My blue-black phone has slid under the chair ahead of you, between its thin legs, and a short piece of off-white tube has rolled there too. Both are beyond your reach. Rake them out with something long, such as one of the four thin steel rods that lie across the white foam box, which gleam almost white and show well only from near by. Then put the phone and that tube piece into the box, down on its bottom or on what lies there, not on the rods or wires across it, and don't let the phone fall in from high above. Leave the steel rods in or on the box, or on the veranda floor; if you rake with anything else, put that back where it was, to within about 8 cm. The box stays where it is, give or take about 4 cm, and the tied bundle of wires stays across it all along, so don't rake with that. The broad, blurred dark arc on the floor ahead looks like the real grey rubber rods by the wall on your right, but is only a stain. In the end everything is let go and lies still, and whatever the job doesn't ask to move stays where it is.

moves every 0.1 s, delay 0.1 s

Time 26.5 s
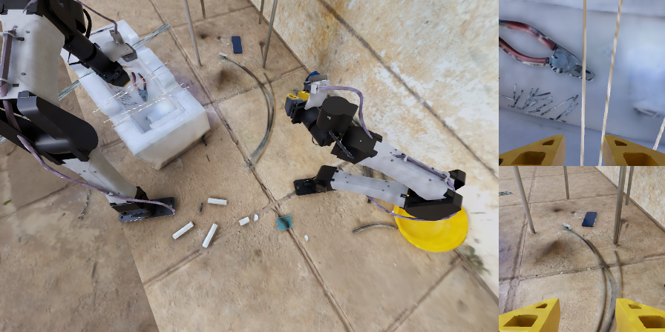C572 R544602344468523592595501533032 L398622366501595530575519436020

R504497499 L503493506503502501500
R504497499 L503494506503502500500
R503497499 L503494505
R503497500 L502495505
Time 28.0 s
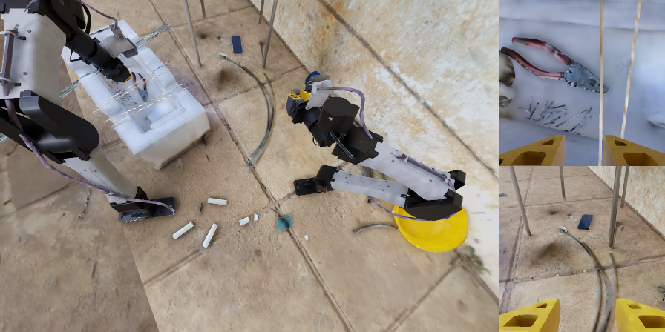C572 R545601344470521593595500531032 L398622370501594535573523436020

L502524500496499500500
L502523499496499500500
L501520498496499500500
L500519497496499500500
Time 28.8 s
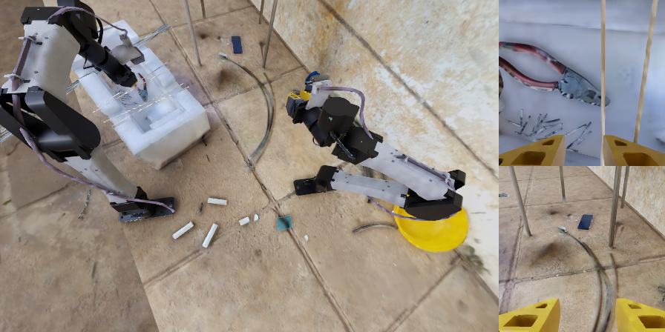C572 R545601344470521593595500531032 L398629373501594535572524435020

L500517496496499500500
L500515495496499500500
L500515494495498500500
L500515494495498500500
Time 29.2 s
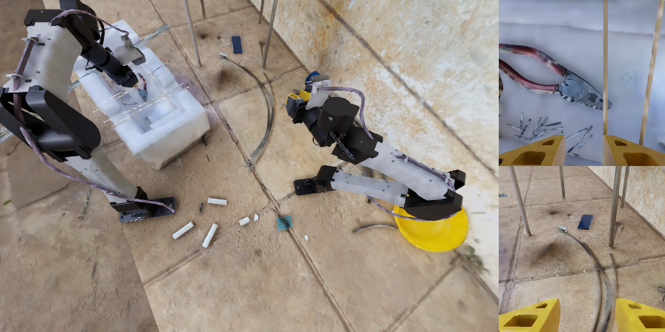C572 R545601344470521593595500531032 L398630374501593536572524435020

L500515494495498500500
L500515494495498499500
L500515494495498499500
L500515494495499500500
L500515494495499500500
L500505496498499500500
L500496498500500500500
L500498493497499500500
L499499489495499500500
L499499490496498500500
L498500497
L498501500
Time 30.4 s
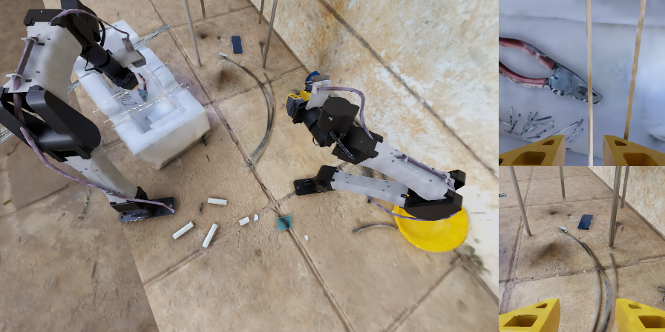C572 R545601344470521593595500531032 L399630371502595532572521434020

L498504501
L498507501
L499510499
L499513498
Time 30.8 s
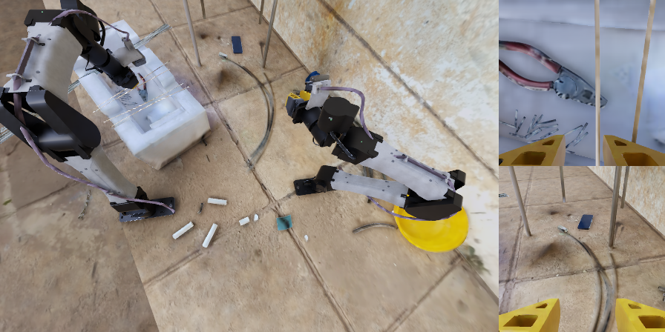C572 R545601344470521593595500531032 L399631373502594534572522435020

L499511498
L499509497
L499509496497499500500
L499509496497499500500
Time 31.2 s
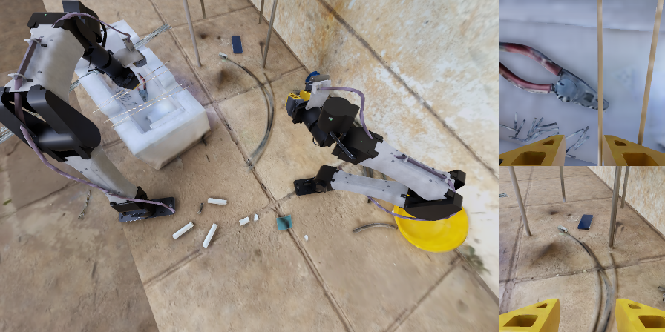C572 R545601344470521593595500531032 L398632373501594535572523435020

L499508496497499500500
L499508496497498500500
L499508496497499500500
L499508496497499500500
L500507496497499500500
L500508496497499500480
L500507496497499500480
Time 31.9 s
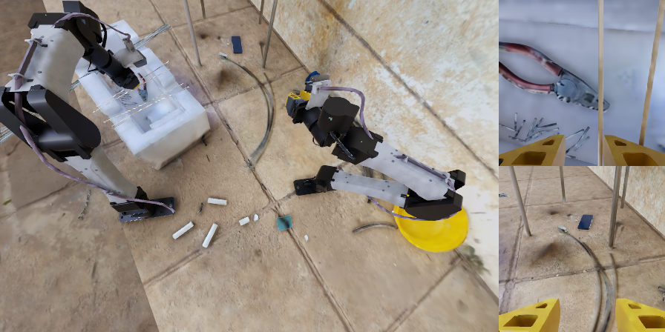C572 R545601344470521593595500531032 L399632373502594534573522435012

L499504498498499500495
L499502498
L499502498
L499502499
L499488494
L498473489
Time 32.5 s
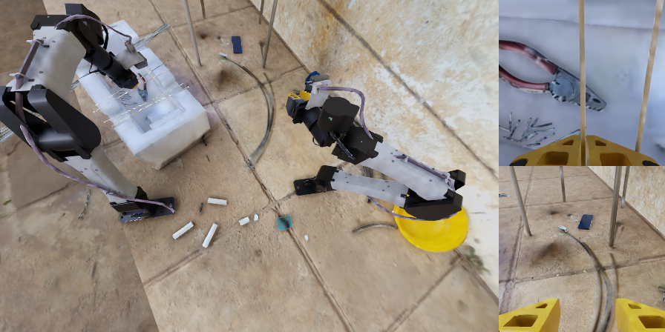C572 R545601344470521593595500531032 L399633372502595532573521435001

L498471492
L505463497506504502499
L512455496508508502499
L514455497509509502499
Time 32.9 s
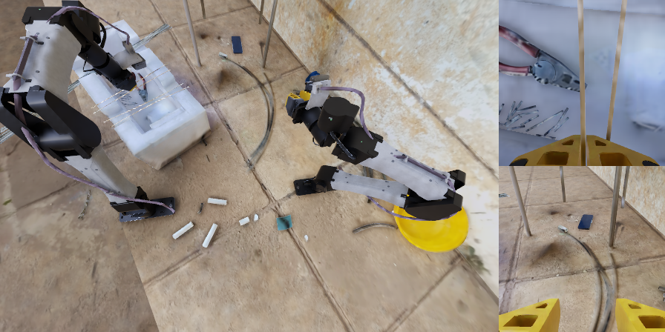C572 R545601344470521593595500531032 L401630366503597524573514433001

R494503499501496496500 L524460500511514502499
R489505497501491491500 L534466499512518501499
R488506497501490489500 L533468497511518501499
R485507496501488486500 L537468494512520500499
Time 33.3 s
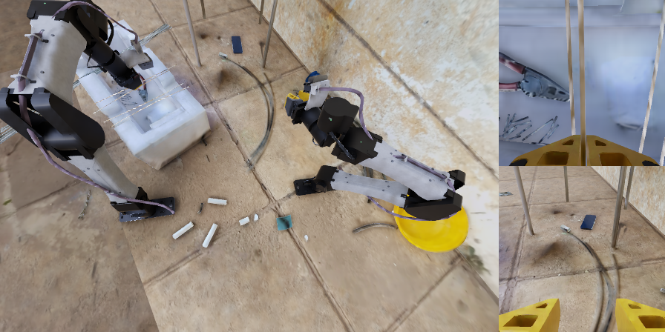C572 R543601344466521592594497535032 L408628366505597524565515426001

R483509496502487484500 L539469493512521499499
R485508496502488485500 L536471494511520498499
R484508496502488484500 L539471494511521498499
R483509496502487483500 L541472494512522498499
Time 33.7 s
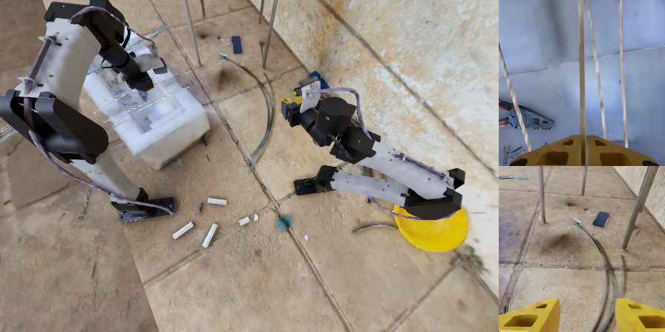C572 R539603342459524588588486545032 L419627364509597524551516415001

R485507496502488485500 L536472493511519498499
R485504495502487485500 L539471492511520497499
R483503495502486485500 L540471493511521497499
R484500496502487487500 L536471494511519497499
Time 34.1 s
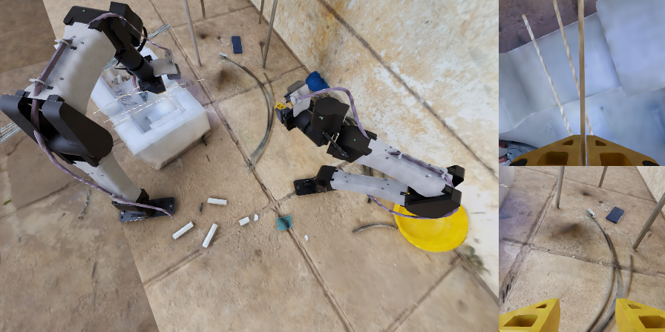C572 R534609341452532582577471556032 L433627363514596523532518407001

R483495496503487487500 L539471493511520496499
R483493496504486487500 L541472494511521496499
R485492497504488489500 L537472495511520496499
R485494496504487488500 L539472495511521496499
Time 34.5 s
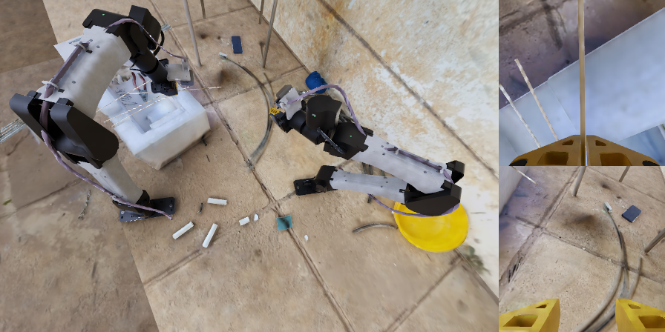C572 R529611340447538576565461565032 L445627360518596521515519403001

R484494496504486487500 L541473496511522495499
R485493497504487489500 L537473499511519495499
R484493497504487489500 L540474500510520495499
R484494497504487489500 L539477501509519495499
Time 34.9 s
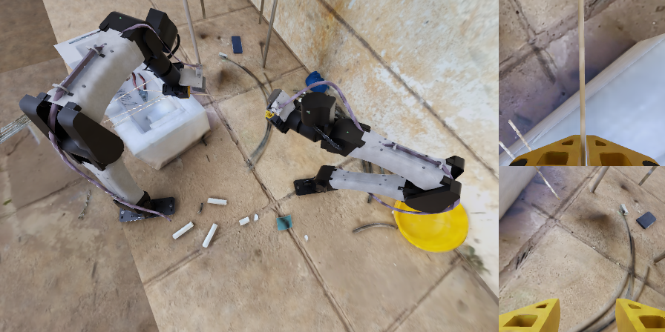C572 R526613338443544569551453572032 L456625358523595521498522403001

R485494497504488489500 L538481499508519495499
R489492498503491492500 L527482499507515495499
R491491498503492494500 L523480500507513495499
R491490499503493495500 L521478501507512495499
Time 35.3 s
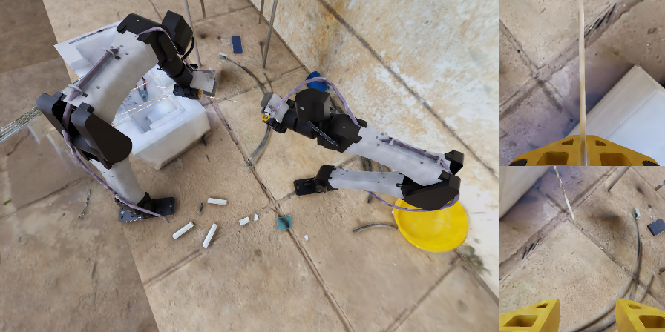C572 R523614338442549565540448575032 L464626357526595519484524404001

R491491499503493495500 L522479500507512495499
R492491499503494495500 L521480500506511495499
R493491499502494496500 L518480501506509495499
R493490499502495497500 L516479501506509495499
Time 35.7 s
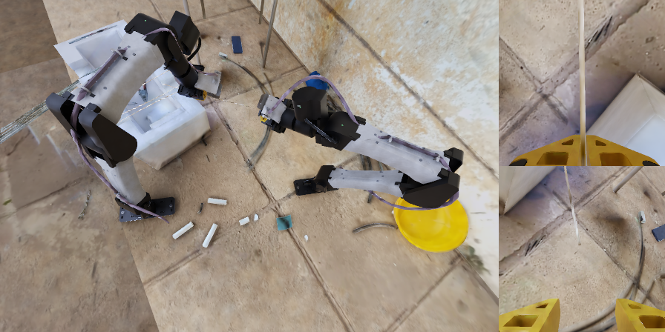C572 R521615337441552562533445577032 L469626357528594518477524406001

R493490499502495497500 L516479501506508495499
R493491499502495497500 L516479501506508495499
R493491499502496497500 L516480501506508495499
R494490499502496498500 L512481501506507495499
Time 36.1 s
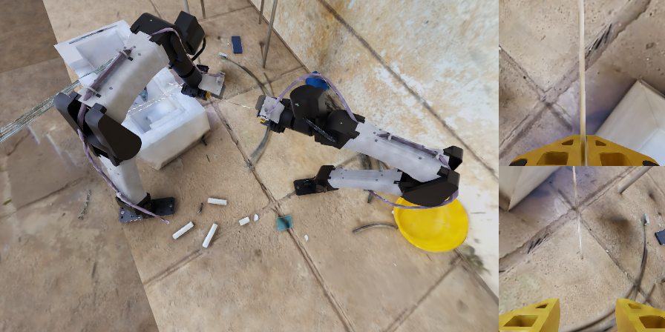C572 R520615337441553561529444578032 L472626357528594517473525407001

R495489499502497499500 L509480501506506495499
R496489500502498500500 L507480501506505495499
R496489500 L507480502505504495499
R496490500 L507480502505504495499
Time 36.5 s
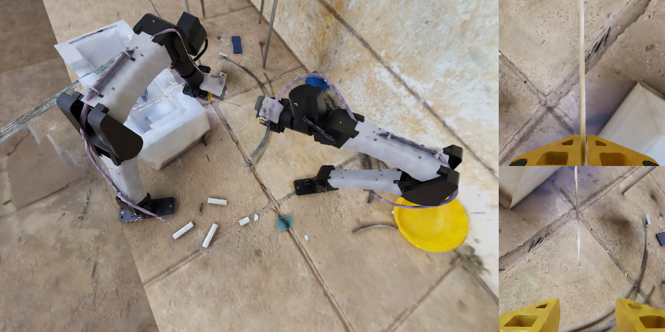C572 R520615337441554560527443578032 L473626356528594516471525407001

R497492499 L507480502505504495499
R498496499 L506483501505503495499
L504488499503502497499
L502490499502501498499
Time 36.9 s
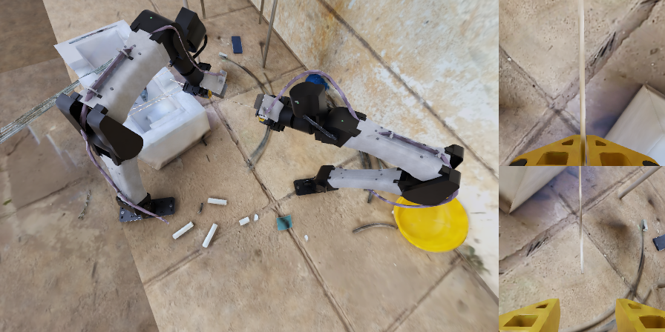C572 R519613337440553560527442577032 L474623357531593518470528409001

L501491499502501498499
L500492500
L499495499
L498495499
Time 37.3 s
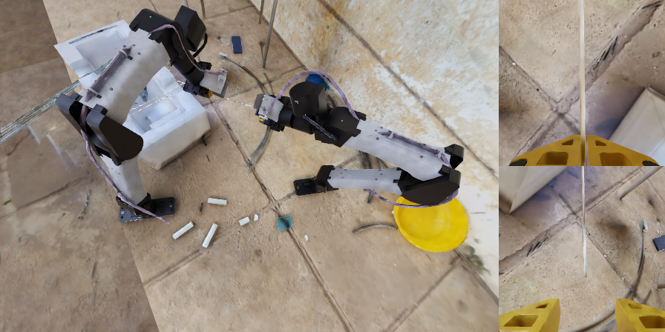C572 R519613337440553560526442577032 L475622357533593518469529409001

L498495499
L498495499
L498496500
L499498500
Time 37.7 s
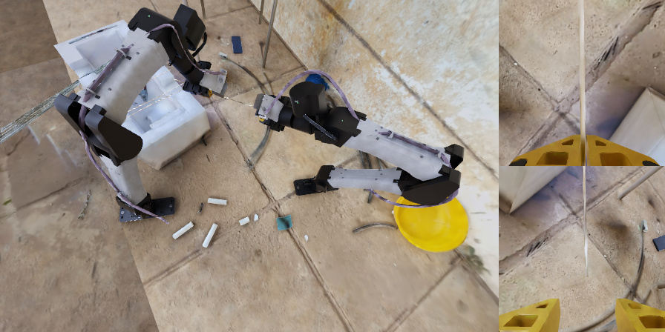C572 R519613337440553560526442577032 L475621357534592519469530410001

hold
hold
R493505507500499500500
R487510513
R487510513500498500500
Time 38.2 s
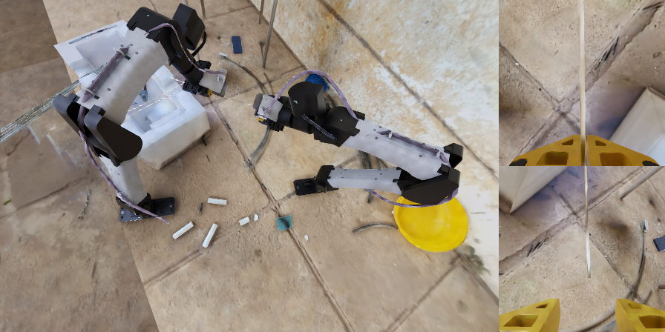C572 R516614338439553559525442578032 L475621357534592519469530410001

R490509512
R492506513
R492506513501499501500
R495506511
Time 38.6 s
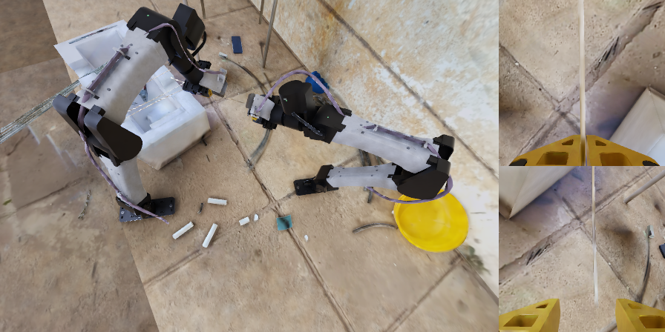C572 R512617341439554558524443578032 L475621357534592519469530410001

R496504509
R497504509
R496505510
R497505510
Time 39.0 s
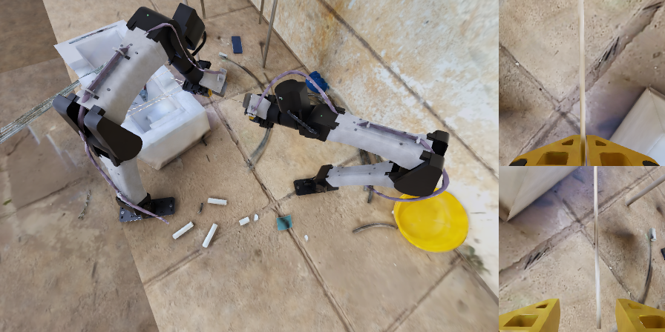C572 R510619342438554557523442578032 L475621357534592519469530410001

R497505510
R498503509
R500502507
R501500506
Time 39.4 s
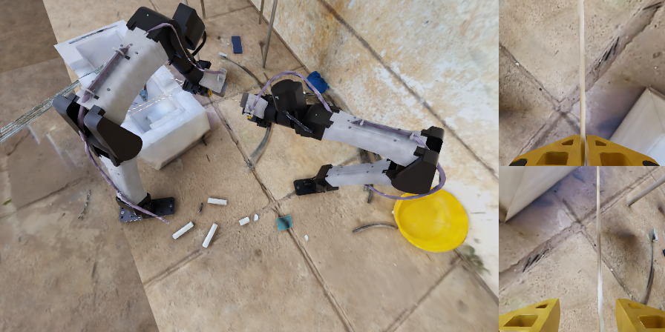C572 R509621343438554557523442579032 L475621357534592519469530410001

R501498505
R501499505
R501498505
R502500504
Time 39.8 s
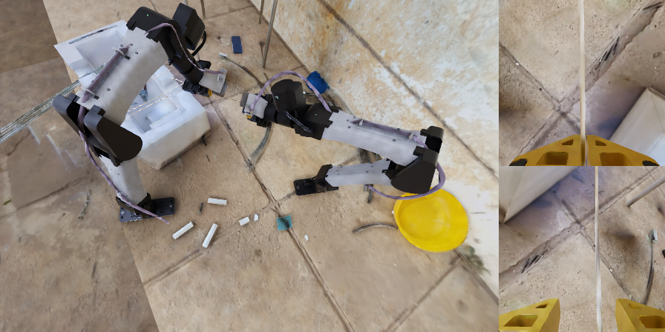C572 R509620344438553558523442578032 L475621357534592519469530410001

R501501502
hold
hold
hold
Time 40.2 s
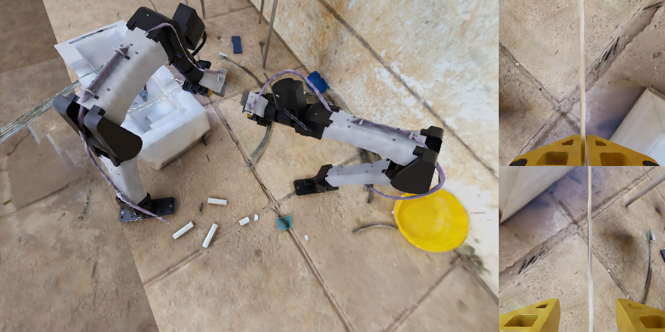C572 R509620345438553558524442578032 L475621357534592519469530410001

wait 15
R501501500500500500468
R501501500500500500468
R501501500500500500490
R501502499
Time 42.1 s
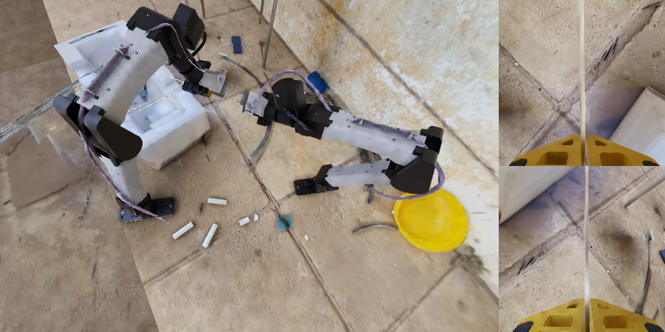C572 R509620345438552558524442578001 L475621357533592519469530410001

R501502499
R501502499
R501502499 L500500500500500500517
L500500500500500500517
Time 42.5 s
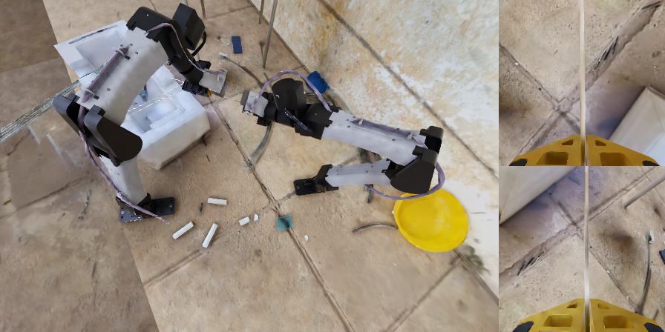C572 R509620345438552558524442578001 L475621357533592519469530410006

L500500500500500500512
R499496500
R499496500
R499496500
R499496500 L495487496500498498500
R499496501 L489474491500496496500
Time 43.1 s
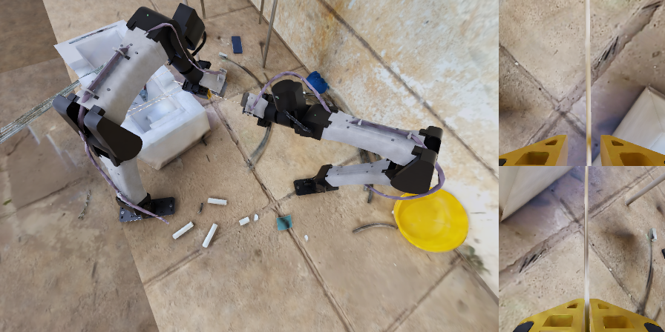C572 R509621345438553558524442578001 L475621356533592519469530410017

R499496501 L489470489501496495500
R503497515500501501499 L490473489499493492512
R506498530500503501499 L492482488496491491512
R507499541501504501499 L493492487492490491505
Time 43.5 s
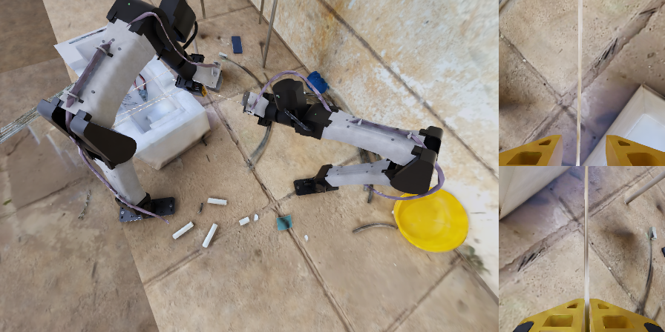C572 R512622349440554559525443578001 L472611354538590523475533409029

R501497531 L495501488491492493500
R500495531502500502499 L497505490491493494500
R500494535502500502499 L498506491492493495500
R502495543503502502499 L497505491492493495500
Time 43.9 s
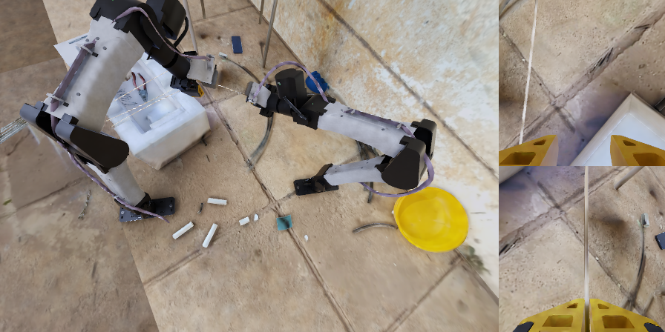C572 R514624360443554561529443577001 L471610351541589520484529406029

R500496532502501502499 L497503493494494496500
R500499531502500502499 L497503493494495496508
R500500535503500502499 L497504493494495496508
R503502542503502502499 L496504492493494495505
